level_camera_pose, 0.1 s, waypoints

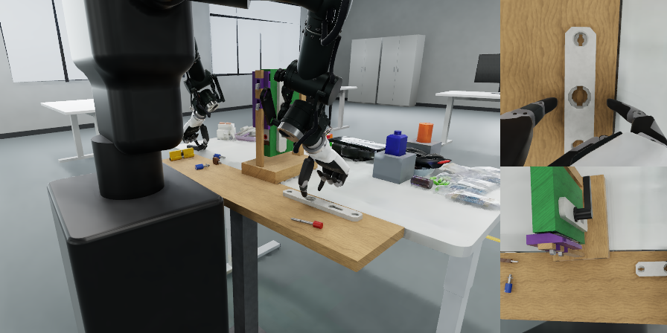R 158 310 776, -20 96 18, 72 2 69, 55, tips -2 98 205, -4 173 214, -13 120 143, -34 125 145, -52 130 146. L -215 332 1358, 25 95 17, -72 6 69, 23, tips 11 114 205, 12 158 210, 20 120 144, 41 126 145, 59 131 145. Camera 348, 0 30 95, 100 1 0
R540577444480596518572502569055t500500500i500500500m500500500r500500500l500500500 L446583589525595517428506569023t500500500i500500500m500500500r500500500l500500500

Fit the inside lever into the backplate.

R540578442480596517574503568060t500501500i500499500 L446583589525595517428506569000
